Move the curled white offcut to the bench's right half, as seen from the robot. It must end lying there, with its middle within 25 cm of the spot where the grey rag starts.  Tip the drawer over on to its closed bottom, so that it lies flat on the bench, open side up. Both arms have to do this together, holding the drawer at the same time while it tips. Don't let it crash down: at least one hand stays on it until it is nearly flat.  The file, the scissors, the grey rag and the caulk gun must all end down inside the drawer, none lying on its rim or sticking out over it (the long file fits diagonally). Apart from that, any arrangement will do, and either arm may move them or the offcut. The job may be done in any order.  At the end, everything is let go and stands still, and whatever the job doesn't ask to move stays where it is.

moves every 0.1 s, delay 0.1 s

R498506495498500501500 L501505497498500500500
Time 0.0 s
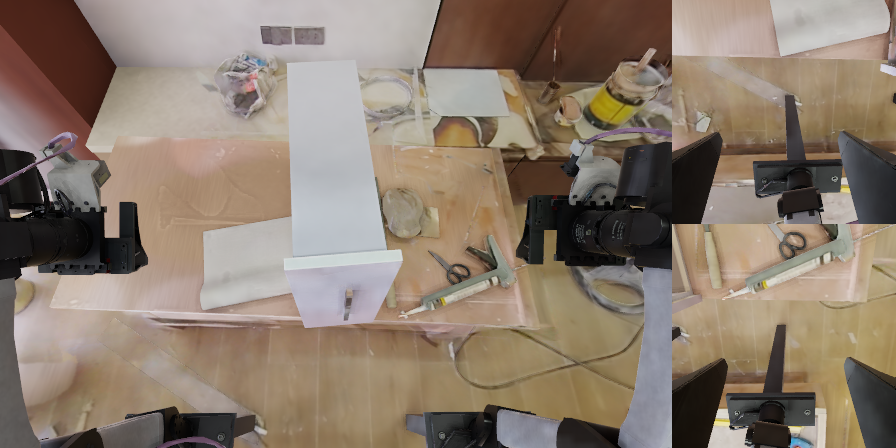C563 R590635306500588548600500499087 L415635302502588547600499500087

R496512490496499501500 L503510495496501499500
R492522483494498502500 L505519492494503499500
R488526479496497503500 L508525490493505499500
R489517483499497502500 L508519492495505500500
R485518490503494504500 L510519495498509500500
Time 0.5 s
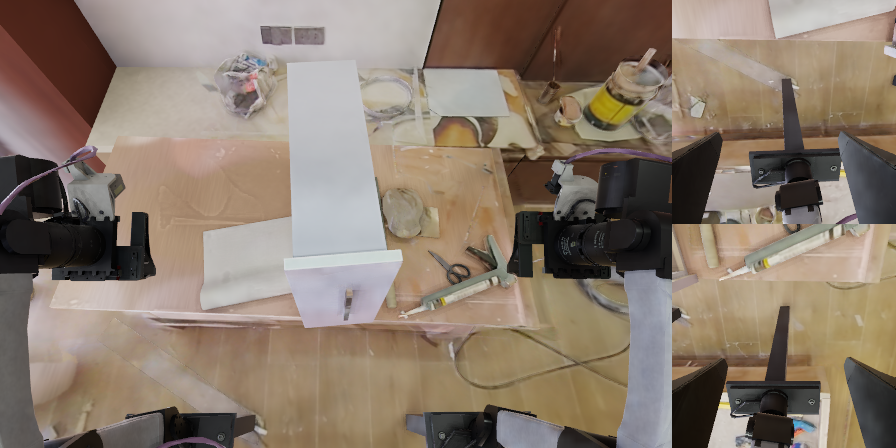C563 R589646300497592538600503500087 L416644299504593536600496498087

R482524497505492505500 L510522499499512501500
R481524496504491506500 L510521498499513500500
R479525500506489506500 L511523501499515500500
R478526505510487507500 L513525504500517500500
R478524504509487507500 L513523504501517499500
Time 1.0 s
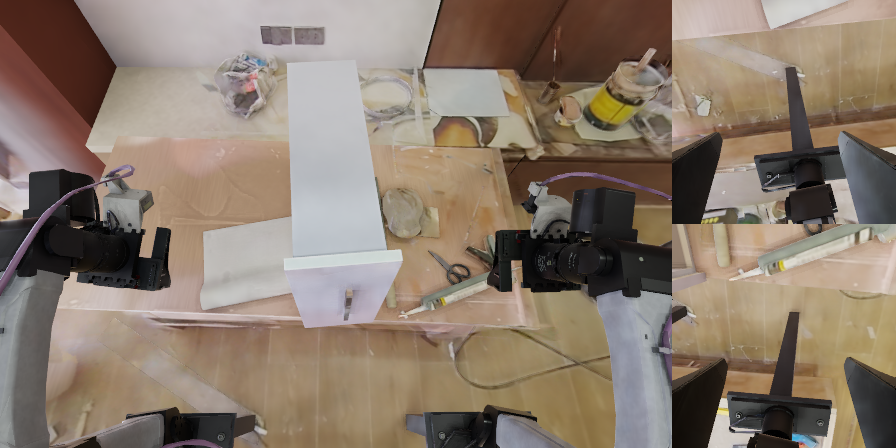C563 R583659301488589544599509508087 L419656299507595531599497485087

R476525504509486508500 L513524504501518499500
R474526507511485508500 L514526506501519499500
R476522505510486508500 L514524504500518499500
R475523503509485508500 L514526505499519499500
R474525504511485509500 L514531507499520499500
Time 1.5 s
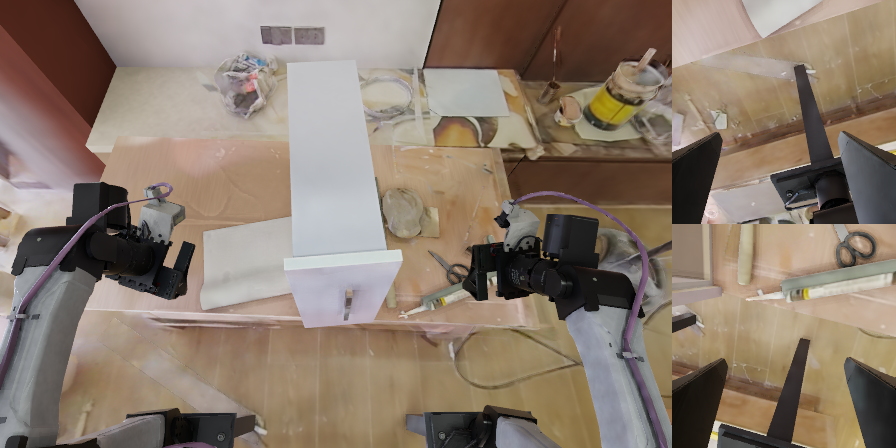C563 R577672305474582551596517522087 L422667301512595528594498465087

R476522502509486508500 L513529506498519499500
R475523499509485509500 L514531505497519499500
R473525501510484509500 L514532508499520499500
R475522498508485508500 L514529506499518499500
R474524495508484509500 L514531504497519499500
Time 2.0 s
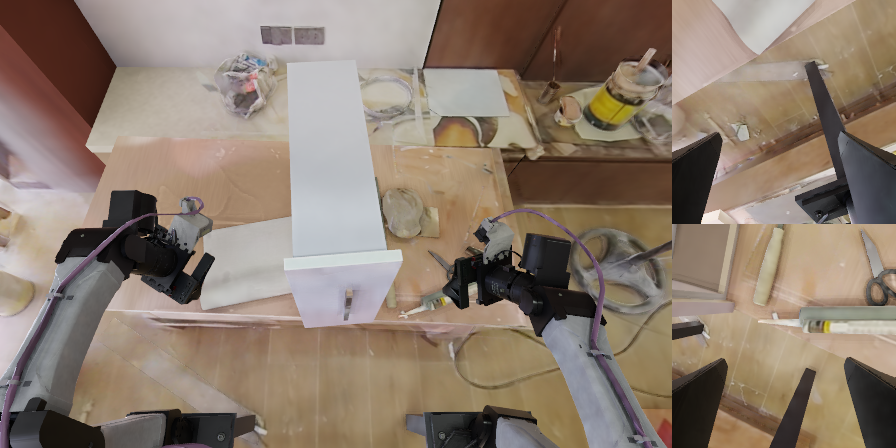C563 R569686306458573554590523538087 L425681304517596521584497446087

R473527497509483510500 L514533507498520499500
R475526494506485509500 L513529506498518498500
R474527492505484509500 L514532505497519498500
R472526495508483510500 L515534507498521498500
R476521494506485509500 L514529505498518498500
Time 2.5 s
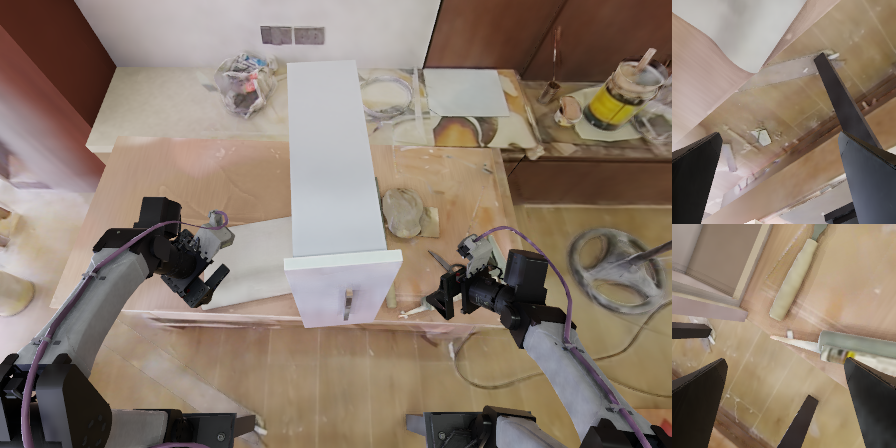C563 R562697307443561555580526554087 L428694307520597514571496429087

R475521489506484509500 L514531504498519498500
R474518492510482510500 L515533508499520498500
R477515491507484508500 L514528506499517498500
R475516487506483509500 L514532504498518499500
R474514489510482510500 L515533508499520498500
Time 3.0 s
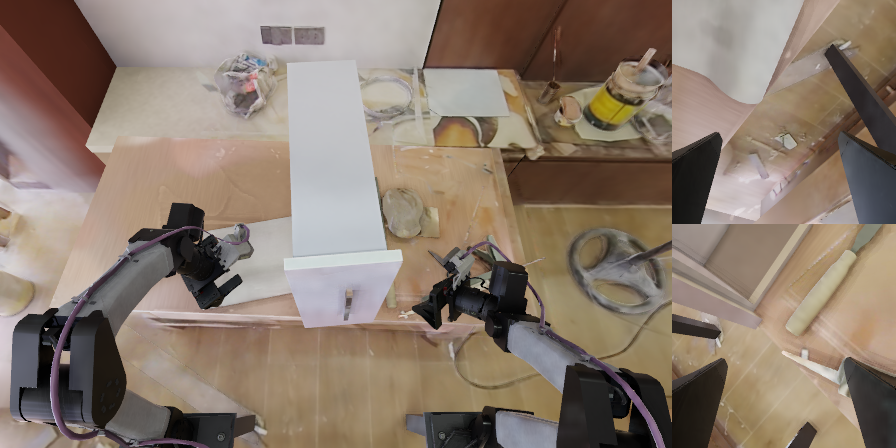C563 R555706305429551549568528568087 L431706310521597508555495417087

R478512488507485509500 L513528506498517498500
R476513485507483509500 L512526506499518498500
R476510490511482509500 L513521513503518498500
R480509489508485508500 L512517511503516498500
R480507487508485508500 L511515509502515498500
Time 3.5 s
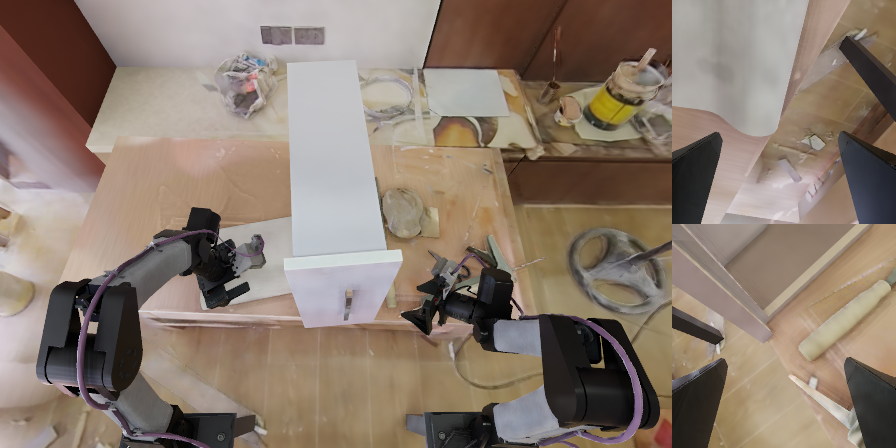C563 R548713303417538541552526581087 L434718312521598502537494407087

R480503491512484508500 L510512511503514498500
R482503491509486506500 L509510510502511498500
R483502490509486506500 L509507509502510498500
R485499493512487506500 L509504511503508498500
R487500493510489505500 L509502512504507498500
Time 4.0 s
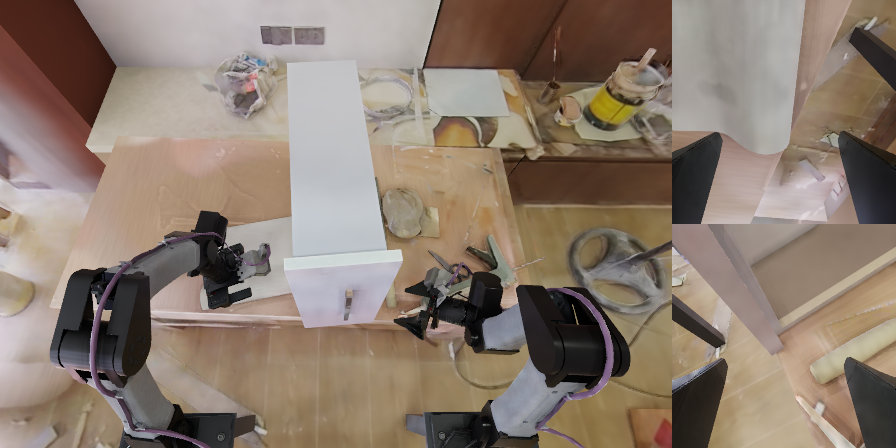C563 R543715303410527534539516591087 L435722314521598500526495404087

R488497494509489505500 L508500512504506498500
R489494496511489504500 L507499511503505498500
R491493497510491504500 L507499510503504498500
R493491500510493503500 L507499510503503498500
R494491500509493503500 L507498509503503498500
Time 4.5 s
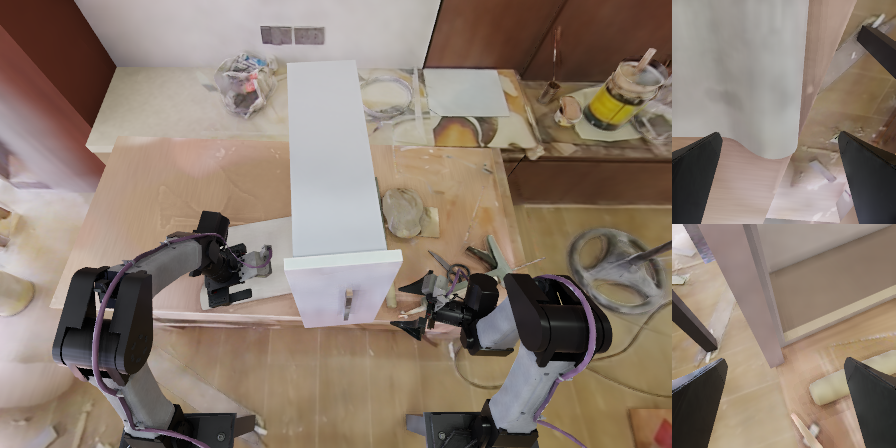C563 R540714302406519529531507595087 L435723315521598501523497403087

R495492499507494502500 L507498508502503498500
R496495499505495502500 L506499508502502498500
R496496500505496501500 L506498508502502498500
R497497500504497501500 L505498505
R497497500503497501500 L504499503
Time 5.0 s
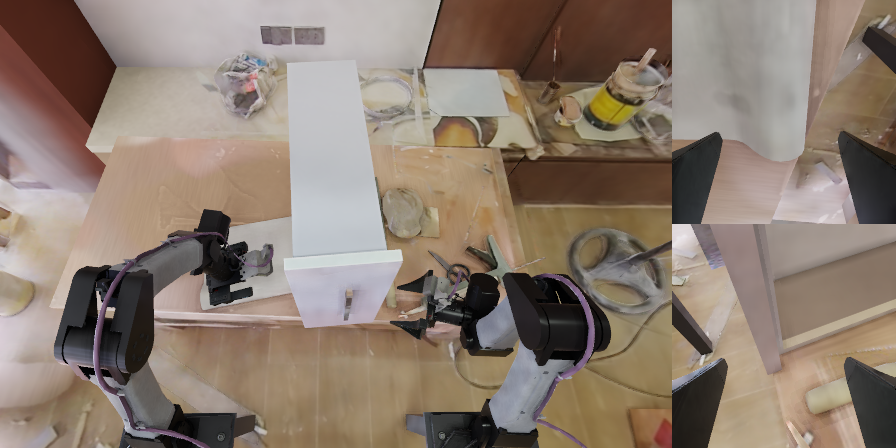C563 R540713302405517527528504596087 L436722316522598503520498402087

R497498499502497501500 L502500501
R497498500502498501500
R498499501
hold
hold
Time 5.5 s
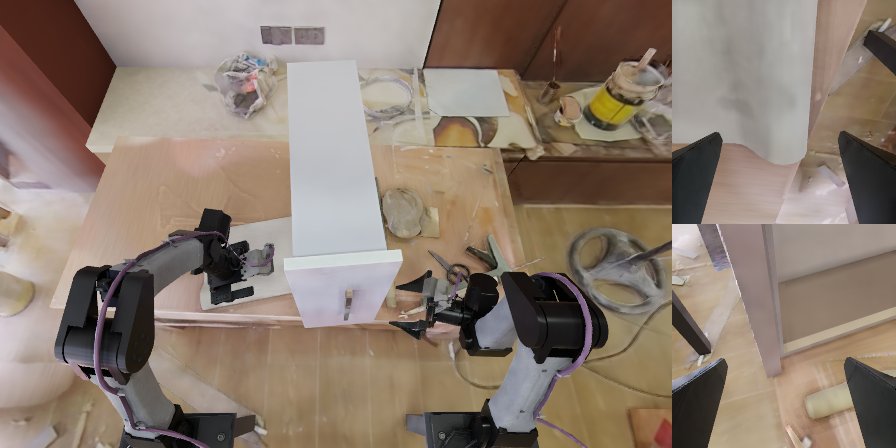C563 R539713302404515525526502597087 L437722317523597503520498402087

hold
hold
hold
hold
hold
R500496505502500500500 L500503499499500500500
